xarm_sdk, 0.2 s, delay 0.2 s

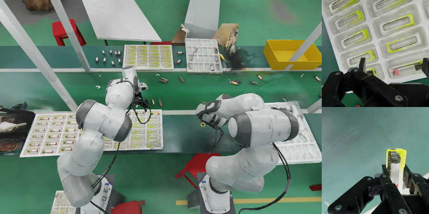R 410 -352 70, 8 14 -99, 53 83 16, 26. L 490 105 100, -35 -16 -92, 31 91 -28, 88. Camera -164 -5 1203, 53 -3 -85, -2 -100 2
right.set_servo_cartesian([409.9, -352.0, 70.0, 170.7, -0.2, 147.4])
right.set_gripper_position(257)
left.set_servo_cartesian([489.8, 105.0, 99.7, -163.3, -15.3, 156.4])
left.set_gripper_position(850)

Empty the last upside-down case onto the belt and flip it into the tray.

right.set_servo_cartesian([466.7, -242.8, 89.8, 153.6, 0.1, 158.0])
right.set_gripper_position(0)
left.set_servo_cartesian([517.1, 85.6, 110.1, -153.9, 11.2, 134.1])
